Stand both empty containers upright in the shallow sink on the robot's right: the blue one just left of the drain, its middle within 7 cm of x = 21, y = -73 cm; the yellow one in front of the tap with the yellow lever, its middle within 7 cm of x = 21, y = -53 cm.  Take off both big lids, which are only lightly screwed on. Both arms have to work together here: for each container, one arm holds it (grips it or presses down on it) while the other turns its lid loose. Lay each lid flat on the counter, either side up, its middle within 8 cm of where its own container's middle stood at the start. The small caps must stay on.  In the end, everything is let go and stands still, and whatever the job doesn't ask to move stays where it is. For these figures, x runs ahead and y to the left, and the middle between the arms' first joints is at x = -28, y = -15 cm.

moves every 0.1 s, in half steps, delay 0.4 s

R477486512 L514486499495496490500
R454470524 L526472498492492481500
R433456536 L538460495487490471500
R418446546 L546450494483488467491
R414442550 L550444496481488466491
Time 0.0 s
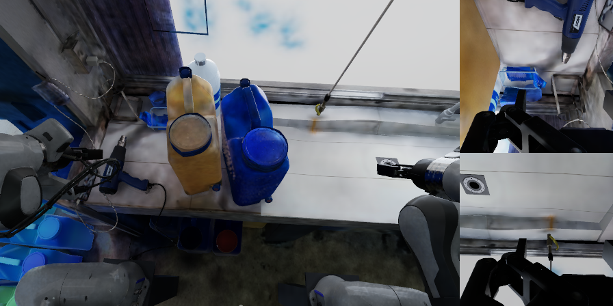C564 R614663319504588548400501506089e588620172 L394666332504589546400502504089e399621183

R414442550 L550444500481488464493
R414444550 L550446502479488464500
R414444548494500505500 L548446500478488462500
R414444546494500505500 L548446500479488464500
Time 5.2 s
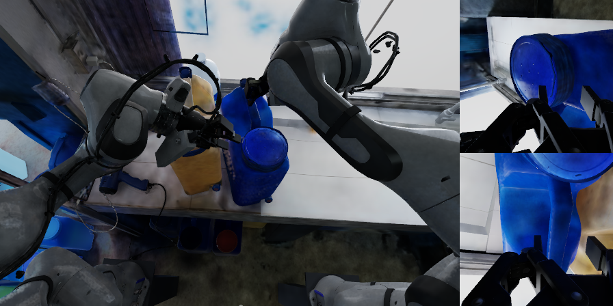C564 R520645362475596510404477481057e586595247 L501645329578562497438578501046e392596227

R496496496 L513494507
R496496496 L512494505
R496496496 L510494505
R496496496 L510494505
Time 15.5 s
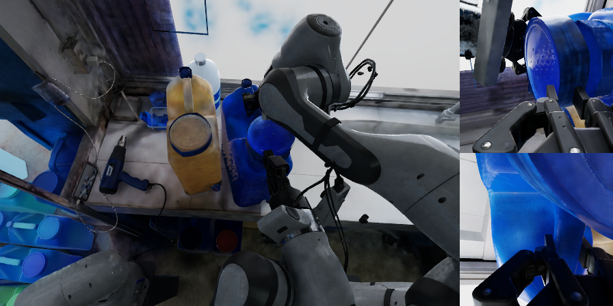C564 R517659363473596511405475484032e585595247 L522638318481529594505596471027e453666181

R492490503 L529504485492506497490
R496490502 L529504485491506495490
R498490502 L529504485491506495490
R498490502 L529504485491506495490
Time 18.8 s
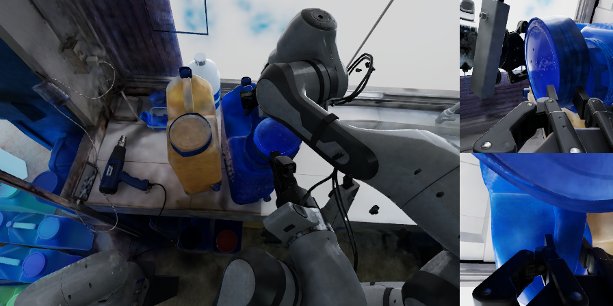C564 R516658363474596509404476485032e585596249 L526638316483535592506594466027e452658182

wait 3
R507476485 L498488500502506500490
R517452468 L498480500500512500490
R521444462 L498476500500516500490
R549448463498502496490 L498470502500520500490
R574462469493504495490 L498470502498524500490e461456485
R589476480491506493490 L500472504496526500490e459450488
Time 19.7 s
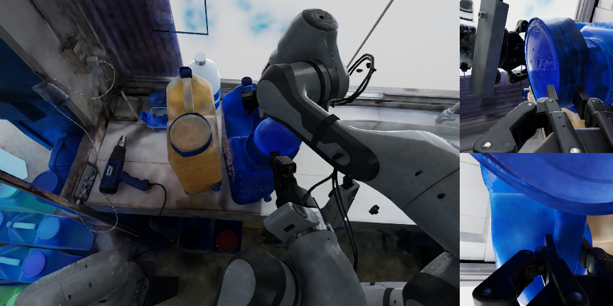C564 R516657363474596510404476485032e585595247 L526638316483535592506594466027e451658182

R602490493491506491490 L500480504496522500490
R604498501491508491490 L498488504496516500490
R605502505491508489490 L499492506496510500490
R581504503491506491490 L499492506498508502490
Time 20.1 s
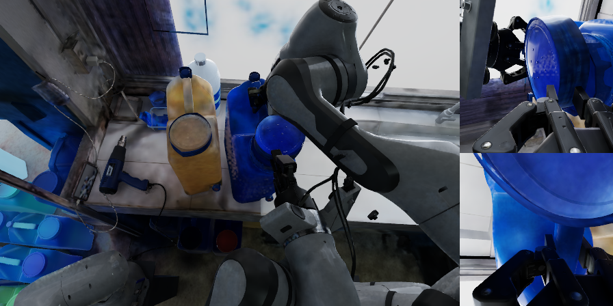C564 R522650360475596512404477487031e586594242 L526634316489534593504594467027e449656181

R583504503491504489490 L501490506500508502490
R589504502493506487490 L501490506500508502490
R601502505493506485490 L500490504500508502490
R585500502493504487490 L500490504500508502490
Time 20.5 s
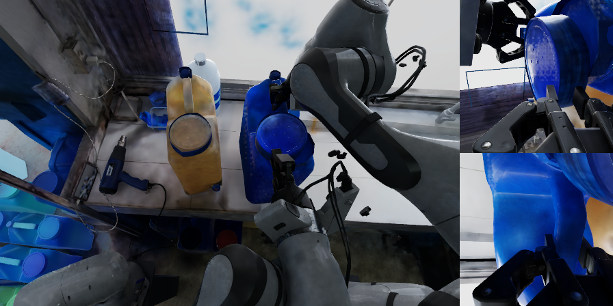C564 R536648360478597510403479493031e588594240 L526633315493536593503593464027e446652180

R589500502493504487490 L500490504500508502490
R591498502491504487490 L500490504502508502490
R601498503491506487490 L500490504502508502490
R583496503491504487490 L498492504
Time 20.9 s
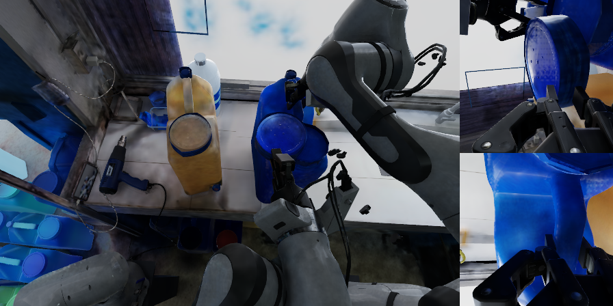C564 R548649362481598509402481498031e589594240 L526633316493536593503593464027e446652180

R587496502493502489490 L491520513498506500490
R589494502493502489490 L486548523496506500490
R599494501491502489490 L481574532494506501490
R584494500491500489490 L486570527494506499490
